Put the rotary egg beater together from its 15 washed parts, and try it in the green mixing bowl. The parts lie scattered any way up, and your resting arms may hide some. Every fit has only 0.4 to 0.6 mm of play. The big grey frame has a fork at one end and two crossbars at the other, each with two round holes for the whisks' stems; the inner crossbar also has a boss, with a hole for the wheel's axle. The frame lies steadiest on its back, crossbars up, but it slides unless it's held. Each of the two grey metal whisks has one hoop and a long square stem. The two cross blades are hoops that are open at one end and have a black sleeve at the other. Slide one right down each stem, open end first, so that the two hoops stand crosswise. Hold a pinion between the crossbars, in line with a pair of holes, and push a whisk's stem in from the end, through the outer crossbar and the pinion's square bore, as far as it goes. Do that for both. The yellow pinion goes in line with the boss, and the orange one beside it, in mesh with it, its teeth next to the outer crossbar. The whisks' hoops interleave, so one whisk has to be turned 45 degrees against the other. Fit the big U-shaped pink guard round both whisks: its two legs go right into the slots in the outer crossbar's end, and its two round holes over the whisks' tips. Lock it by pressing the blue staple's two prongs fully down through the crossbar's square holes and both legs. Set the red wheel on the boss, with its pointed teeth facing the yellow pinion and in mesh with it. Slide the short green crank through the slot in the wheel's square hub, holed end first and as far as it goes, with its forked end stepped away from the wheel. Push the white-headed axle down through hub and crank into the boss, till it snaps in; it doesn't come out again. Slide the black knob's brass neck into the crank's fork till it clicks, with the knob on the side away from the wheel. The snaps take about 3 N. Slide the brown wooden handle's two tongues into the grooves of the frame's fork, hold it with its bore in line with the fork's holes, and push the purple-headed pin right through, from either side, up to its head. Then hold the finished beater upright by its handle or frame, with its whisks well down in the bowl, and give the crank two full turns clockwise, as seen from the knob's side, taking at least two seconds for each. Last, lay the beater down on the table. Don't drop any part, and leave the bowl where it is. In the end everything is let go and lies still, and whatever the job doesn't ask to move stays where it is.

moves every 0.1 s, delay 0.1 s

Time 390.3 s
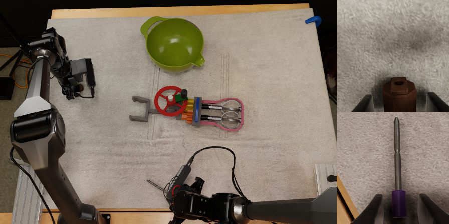C569 R485741279448578534555501583029 L406742366500600500521500402043

R500500500500500500472 L500500499500500500460
R500500500500500500485 L500500500500500500472
R500500500500500500490 L500500500500500500477
R500500500500500500490 L500500500500500500477
R500500500500500500490 L500500500500500500477
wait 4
R500494500 L500493499
R500488500 L500487499
R497478502499503500490 L505478499500496500490
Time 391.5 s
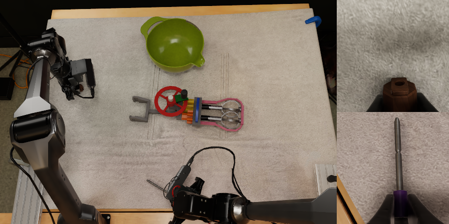C569 R485741279448578534555501583011 L406742365500600500521500402024

R494471505499506500490 L510469499500493500490
R487474511497512500490 L521469500501486500490
R482480516497517500490 L529473500501481500490
R479488521497522500490 L535480498501477500490
R479495524497525500490 L537485496500475500490
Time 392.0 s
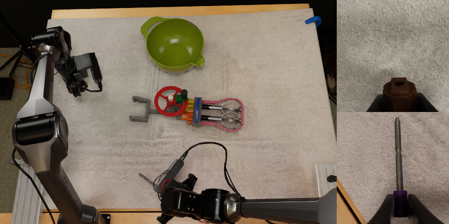C569 R478731282450579536564505577011 L413735364500600498534498406024

R480498525497526500490 L537488493499474500490
R481498526497526500490 L536488491499474500490
R481498526498526501490 L535488490500474500490
R482498526499526501490 L534488489500473500490
R483499526500526501490 L533488488500473500490
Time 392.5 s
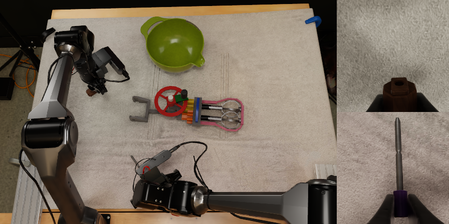C569 R467731290462580546585510552011 L429733361500600496563497422024

R484499526500526502490 L533488488500474501490
R485499526501526502490 L533489487500474501490
R486500526502525503490 L532489486500474501490
R488500526503525503490 L531489484500474501490
R489501525503525503490 L530489483500474501490
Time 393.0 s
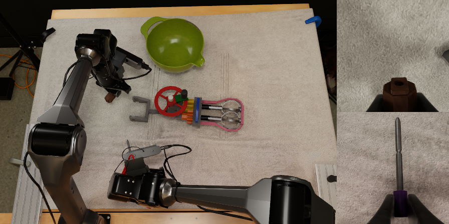C569 R458731299476579556596514522011 L443731356499600494585498448024

R491501525504524503490 L528489483500474501490
R494501523504522503490 L525490485500476501490
R498501519504517502490 L518491488500481501490
R501503517504513502490 L513495491500486501490
R503505515503510501490 L509497492500489501490
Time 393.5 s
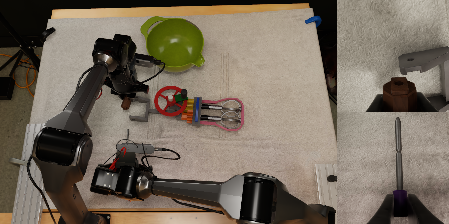C569 R452733306487577563598520496011 L454730350498600493597500476024

R503506514503508500490 L507499494501490500490
R503505513503507500490 L506498496502492500490
R504502510503505499490 L505497499502494500490
R505501509503504499490 L503498501502496500490
R505502509503503499490 L502499501502497500490
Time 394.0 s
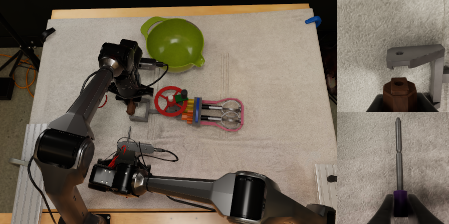C569 R451737309491576564597521488011 L457732347498600491599501485024

R506503510503502499490 L501501501502498500490
R505503510502502499490 L501502502
R505501508502502499490 L501500502
R506501505502501498490 L501498503
R505500504502501498490 L500497502
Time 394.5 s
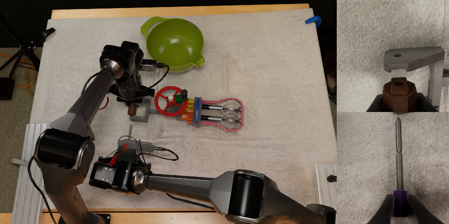C569 R451738311491576565597522487011 L458733347498600491599501486024

R505499504502501498490 L500496502
R505499504502501498490 L500496502
R505499503 L500496502
R504499502 L500497502
R504500501 L500497502
R503500500 L500497502
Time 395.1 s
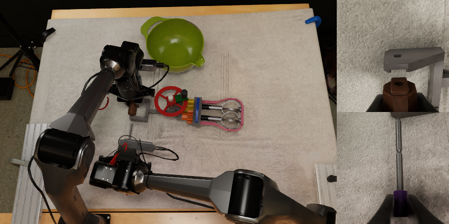C569 R452738312492575566597522487011 L458733347498600491599501487024

R503500500 L500497502
L500498502
L500498501
L500498501
R499498500
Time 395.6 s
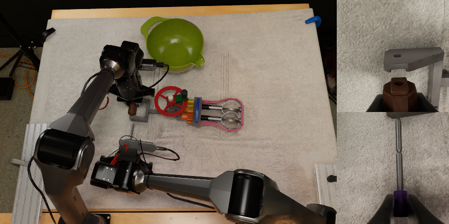C569 R453739312494575566597520487011 L458733347498600492599501488024

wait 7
L499501501
L500502501501500500490
L500502501
L499502501
L499502499
L499502498
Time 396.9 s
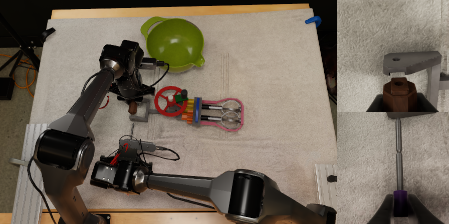C569 R453738312493575566597520487011 L458732348499600494599501488024

L499502498
L499502498
L499502499
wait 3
L499502499
L499502499
L499502500
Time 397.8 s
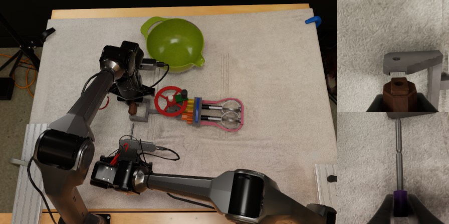C569 R453738312493575566597520487011 L458733348499600493599501488024

L500502500
hold
L500502500
hold
L500502501
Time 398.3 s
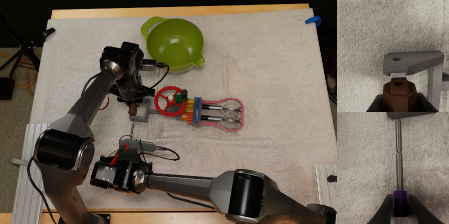C569 R453738312493575566597520487011 L458734348499600494599501488024

hold
L500502500
L500503500
L500503500
L500506501501500500490
L500508501502500500490
L500507501
L500507500503500500490
L500507500504500500490
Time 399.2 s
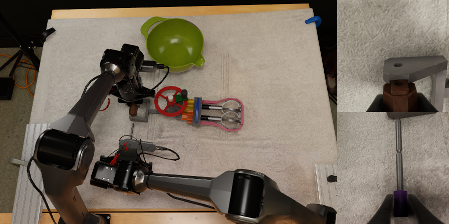C569 R453738312493575566597520487011 L458736348499600496599501488024

L500506500504500500490
L501506500
L501506501
L501504500
L501505500
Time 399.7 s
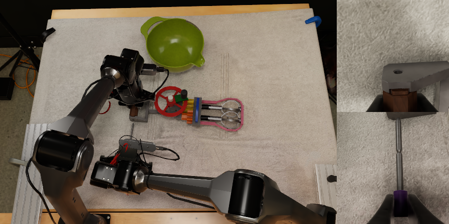C569 R453738312493575566597520487011 L458739348499600499599501488024

L501506500
L501505500
L501504500
L501503500
L501503500
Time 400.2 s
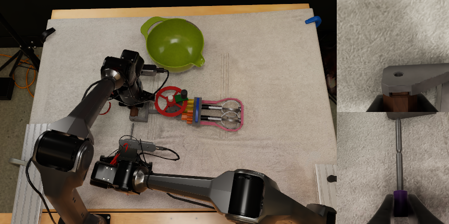C569 R453738312493575566597520487011 L458740348499600500599501488024

L501503500
L501503500
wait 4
R500500502
R500499505
R500499507500499500490
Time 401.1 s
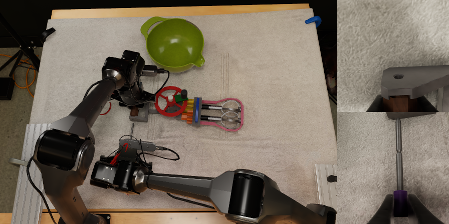C569 R453738312493575566597520487011 L458741348499600499599501488024

R501500507
R500500505
R499500503
hold
R499501500
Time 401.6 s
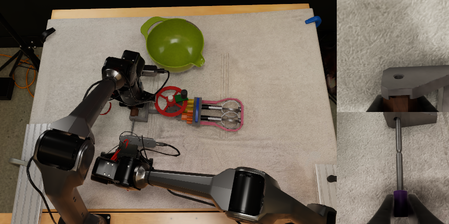C569 R453738315494575566597519487011 L458741348499600499599501488024

R499501501
R499501501
hold
R500502501
R500502501
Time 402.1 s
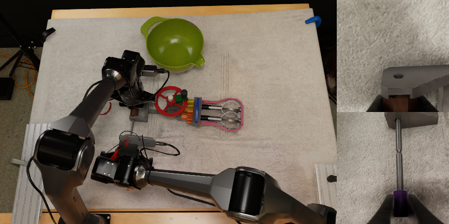C569 R453737315493574567597520487011 L458741348499600499599501488024

R500502501
R501502504
R501502507
R502502510
R502502512
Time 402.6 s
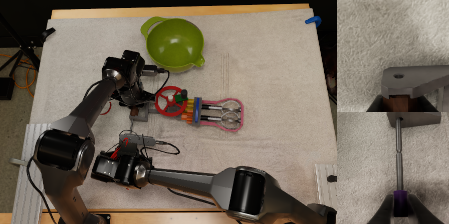C569 R453738315492575566597521488011 L458741348498600500599502488024

R503501511
R500500500500500500490
L500500498
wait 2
R501500498499501500490
R501500495499502500490
R500500492498503500490
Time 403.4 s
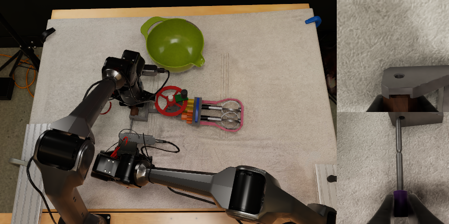C569 R452738316492576565597520489011 L458741348498600500599502487024

R500499492498503500490
R499500494
R499502495
R499502496
R499502496
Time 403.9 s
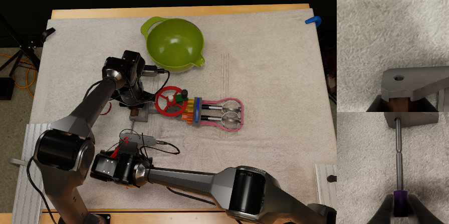C569 R453737315493576564597521486011 L458741348498600499599502488024

R499503496
R499502497
R499502498
R499502499
hold
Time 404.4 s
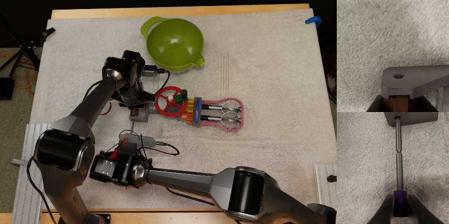C569 R453737314494576564597520485011 L458741348498600499599502488024

hold
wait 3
R501500501499499500490
R503499503499498499490
R503499504
R502499503
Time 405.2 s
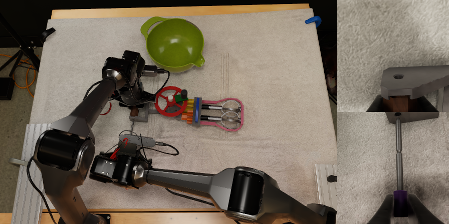C569 R453738314494577563597520486011 L458741348498600499599502488024

R503499504
R503499504
R503499505
R503498505
R502498505
R502498505
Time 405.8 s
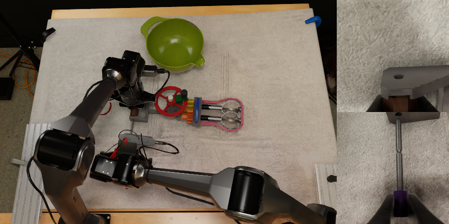C569 R453738314494577563597519487011 L458741348498600499599502488024

R502498505
R502498505
R502498507
R502499510
R502499512
R502499513
R500500500
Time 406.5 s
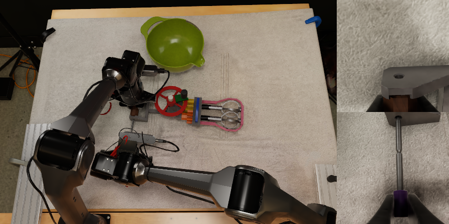C569 R453738316494577563597519487011 L458741348498600500599502488024

R500500500
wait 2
R500500498499500500490
R499501495498501500490
R498501493497501501490
R499501493
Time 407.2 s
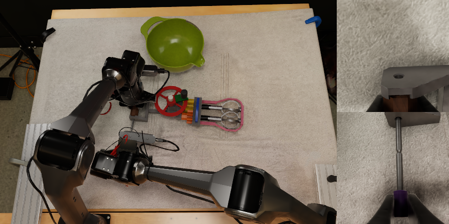C569 R453738316494578563597519487011 L458741348498600500599502487024

R499502495
R500501497
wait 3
R501501502
R502500505500499500490
R502500506
R502500505
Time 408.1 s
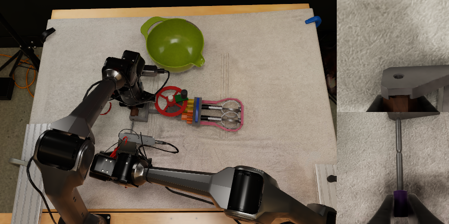C569 R452738314493579561597519486011 L458741348498600500599502487024

R502500505
R502499505
R502499505
R502499505
R502499505
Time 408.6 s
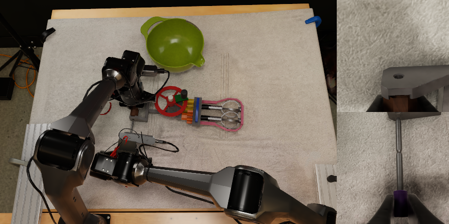C569 R453739314493579561597519487011 L458741348498600500599502488024

R501498505
R501498503
R500498503
R500498503
R500498506
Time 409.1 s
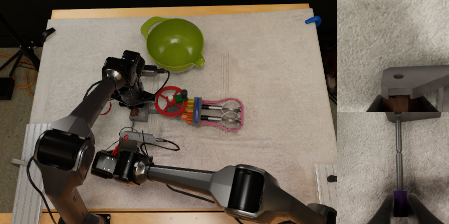C569 R453739315493579561597519487011 L458741348498600500599502488024

R500498509
R501498512
R501498514
R500500500500500500490
R500500500
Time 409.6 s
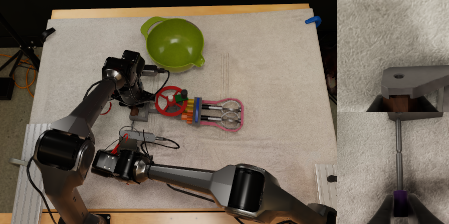C569 R453739316492580560598518488011 L458741348498600500599502488024

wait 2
R500499498
R500498495502502500490
R500497493503503501490
R500497492504503501490
R501497494504502500490
R501498496
R501499497
